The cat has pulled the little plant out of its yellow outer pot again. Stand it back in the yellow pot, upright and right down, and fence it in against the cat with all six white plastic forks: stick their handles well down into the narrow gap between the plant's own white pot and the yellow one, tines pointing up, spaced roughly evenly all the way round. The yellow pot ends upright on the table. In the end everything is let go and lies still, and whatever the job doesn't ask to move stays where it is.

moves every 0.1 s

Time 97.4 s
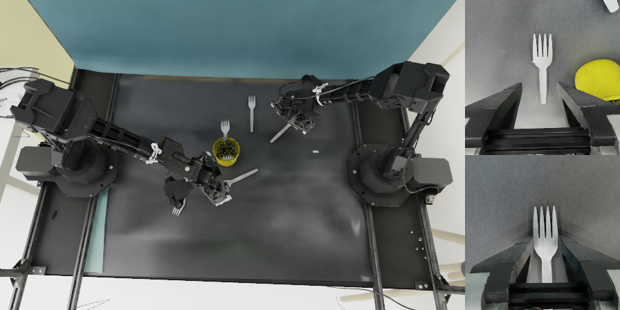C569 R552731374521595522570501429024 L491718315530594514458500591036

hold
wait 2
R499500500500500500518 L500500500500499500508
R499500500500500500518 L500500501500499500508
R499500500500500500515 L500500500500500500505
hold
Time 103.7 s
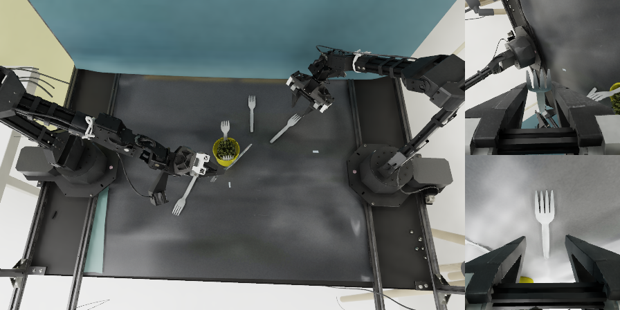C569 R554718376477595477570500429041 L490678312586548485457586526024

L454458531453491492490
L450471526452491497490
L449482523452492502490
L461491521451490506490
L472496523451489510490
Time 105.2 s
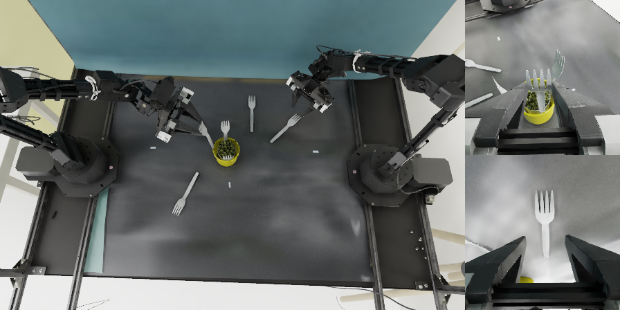C569 R554718376477595477570500429041 L479685343586538466462505408024

L503497506
L503497506
L503496506
L503497506
L503497505
L503496504
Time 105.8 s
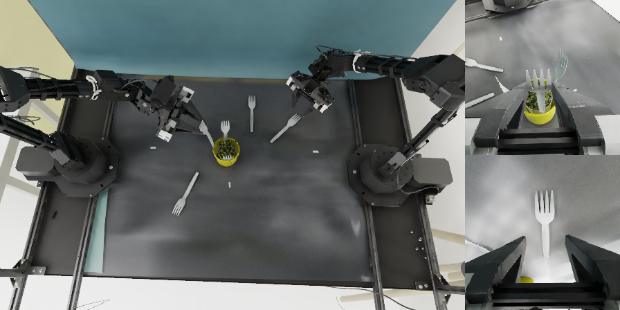C569 R554718376477595477570500429041 L479685344587537467463505407024

L502497502
L501498502
hold
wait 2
R499504498494500505500 L501499501
R497508495489500510500 L501498501501500499490
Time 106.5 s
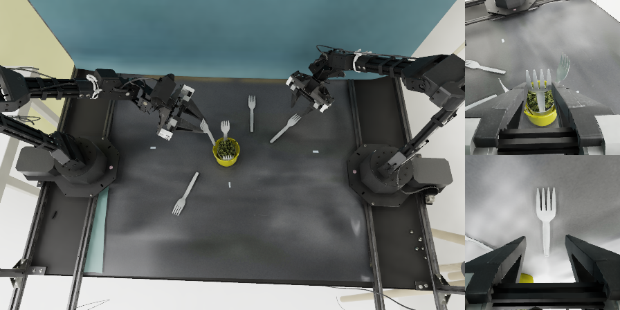C569 R553718376473593475571501430041 L480684344587537467463505407024

R497516494485501512500 L501499501
R497522493483501512500 L502500501501500499490
R497524492486501510500 L502503501
R498524493489502507500 L501506501
R499521493493502503500 L501506500
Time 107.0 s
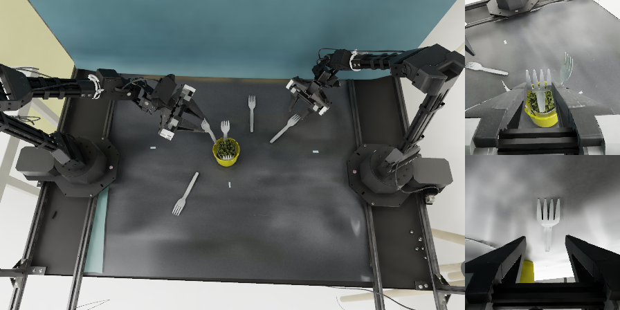C569 R552726375459582460571501430041 L481684345588536468463507407024

R500519495495502501500 L500506500
R501515496 L500507499499500502490
R502513496 L499507499
R502510496 L499507499
R502508496 L500508499
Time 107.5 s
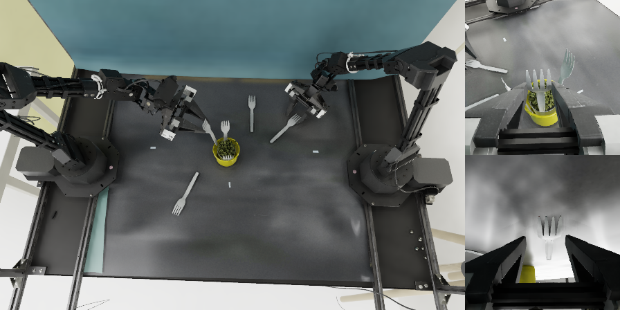C569 R551730375458581459570501429041 L481686345587537468463507407024

R503506496 L500507499499501502490
R503505495 L499507498
R502504496 L499507498
R502504495 L500507499
R502503497 L501510500
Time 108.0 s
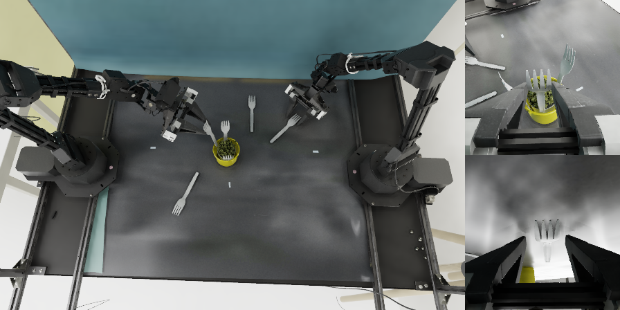C569 R551731374458581458570500429041 L481689345587538467462506408024

R502502498 L501512499499501502490
L502519499498501502490
L503523499498501502490
L503523499
L502521499498501501490
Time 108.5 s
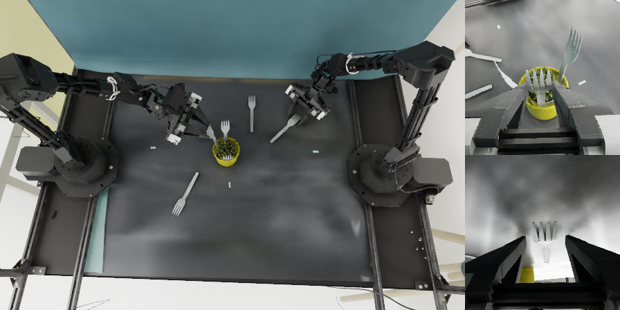C569 R552732374458580458570499429041 L483697346586539466461504408024

L501516498
L500512497
L500506498
L499502497
L498501497
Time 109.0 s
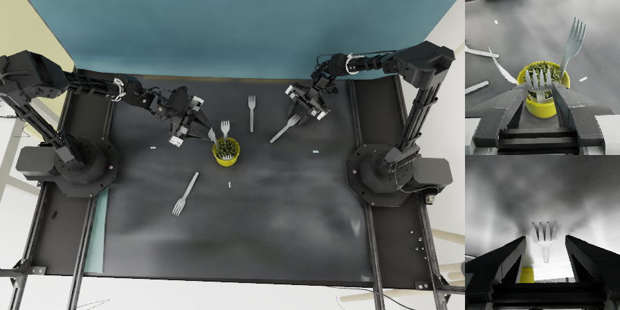C569 R552732374458580458570499429041 L483701346585539465461502408024

L498500497
L498501497
L498501497
L499500497
L499500498
L499500498
L499501498
L499500498
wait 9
L500500501499500501514
L500500500499500501514
L500500501500500500512
hold
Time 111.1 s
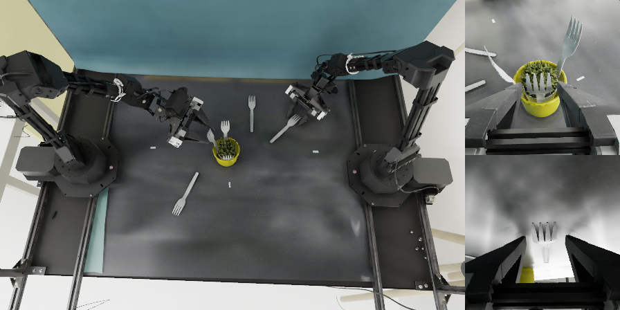C569 R552732374458580458570499429041 L483701345585539464461501408036

hold
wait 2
R499493500 L495496503
R500486500 L488494505
R501473502504500496500 L476492512504499500500
R502463505508500492500 L467490518509498499500
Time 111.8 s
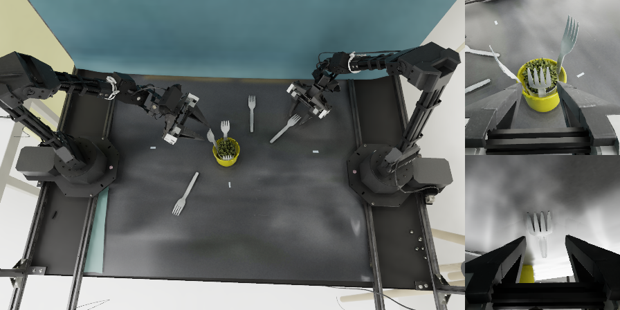C569 R553727374461582458569496428041 L478698348585539465460506408036

R502467506514498489500 L463497500523501498500
R500474507518497487500 L462505480536504497500
R499482506517497490500 L473518462542511502500
R498486506514498493500 L483527457542516507500
R497490506509498497500 L492530461541519510500
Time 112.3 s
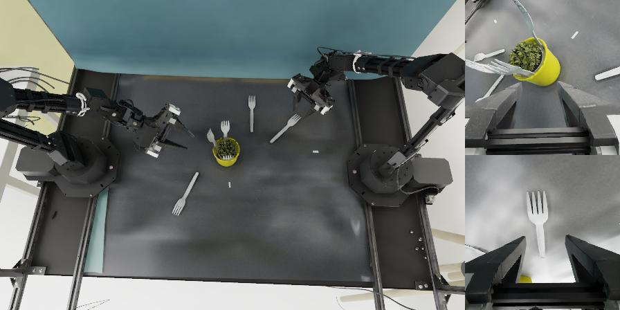C569 R555720375476593473569497428041 L467701338582553480448556435036

R497493504505499499500 L495529465541520511500
R496495503503499501500 L497526469540519513500
R495495502 L499524470538518514500
R495495502 L500519471537517516500
R495495502 L499518472536516518500
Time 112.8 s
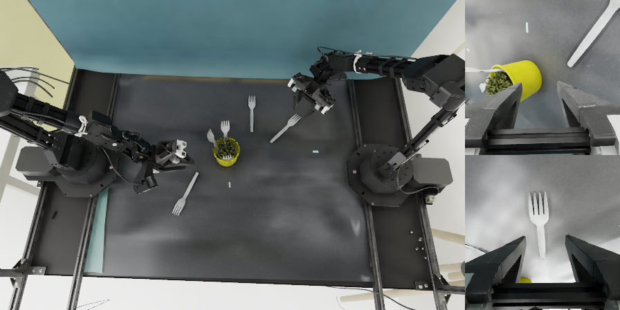C569 R555719375477594475570498428041 L466710324567574497426567499036

R496496502 L492518467532513524500
R496497502 L486518464529511529500
R498498502 L481515459524510532500
R498498502 L479514456520509533500
L482511460515508529500
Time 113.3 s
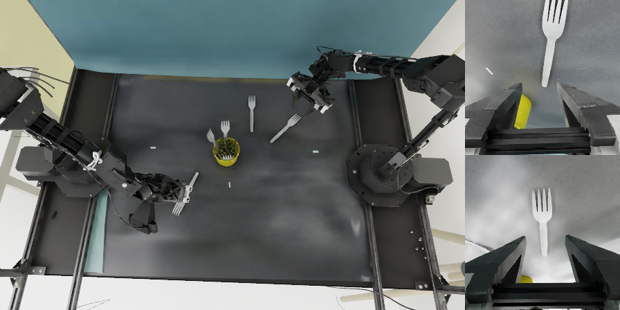C569 R554718375477594477570500429041 L460716307534592521410525536037

L485508465512507525500
L492505474508505518500
L497504480506503513500
L500502488504502507500
L501502496503501503500
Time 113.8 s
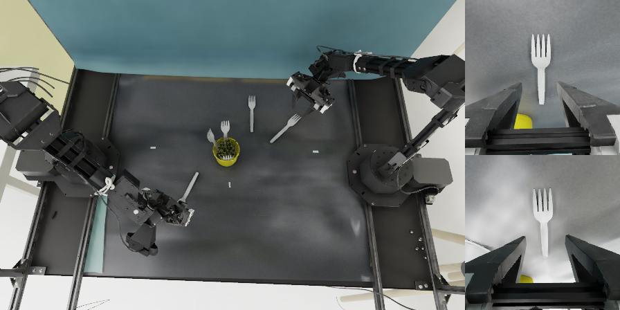C569 R554718376476594477570500429041 L457718298515595528410502543037

L501501499
hold
hold
R498506498493500506500
R496510496487500512500
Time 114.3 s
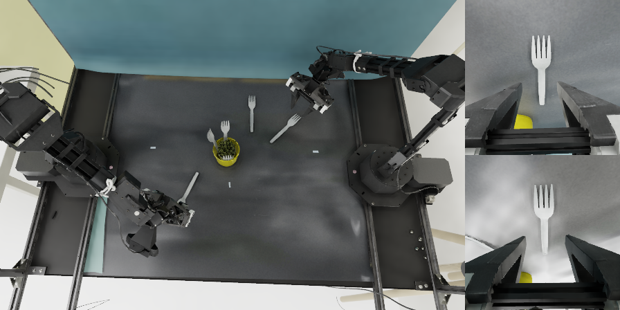C569 R553718375473592473572501430041 L457718298515595529410501543037

R497521497483501514500
R498527498482503515500
R499529498487503509500
R500527498493503504500
R501522497496502500500
